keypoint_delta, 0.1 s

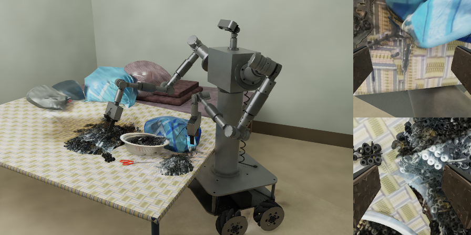R -442 751 1860, -34 92 -21, -54 0 84, 61. L 112 803 1809, 3 97 23, 35 -23 91, 78. Camera 902, 0 34 94, 100 0 0

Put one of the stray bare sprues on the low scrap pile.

R503502498498500504502499495 L521539515515516466507493465
